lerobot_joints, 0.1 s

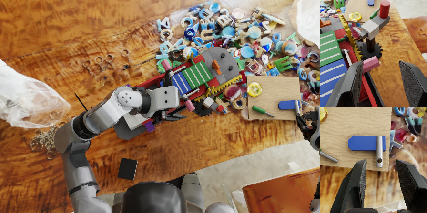R joints -74 -113 83 17 89 27 34, 280 -399 77, 70 3 -71, 10 -99 6, 33. L joints -87 40 -29 -7 -56 72 -44, 276 -56 153, 6 -84 -54, -100 -7 0, 40. Camera 117 -2 846, 23 1 -97, 4 -100 0
{"right_j1.pos": -73.6, "right_j2.pos": -112.7, "right_j3.pos": 83.4, "right_j4.pos": 16.6, "right_j5.pos": 88.5, "right_j6.pos": 26.6, "right_j7.pos": 33.5, "right_grip.pos": 40, "left_j1.pos": -86.6, "left_j2.pos": 40.2, "left_j3.pos": -29.4, "left_j4.pos": -7.2, "left_j5.pos": -56.2, "left_j6.pos": 71.7, "left_j7.pos": -43.6, "left_grip.pos": 49}

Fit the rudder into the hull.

{"right_j1.pos": -72.7, "right_j2.pos": -111.8, "right_j3.pos": 84.7, "right_j4.pos": 17.0, "right_j5.pos": 89.8, "right_j6.pos": 24.9, "right_j7.pos": 32.3, "right_grip.pos": 32, "left_j1.pos": -86.6, "left_j2.pos": 40.2, "left_j3.pos": -29.4, "left_j4.pos": -7.2, "left_j5.pos": -56.2, "left_j6.pos": 71.7, "left_j7.pos": -43.6, "left_grip.pos": 49}
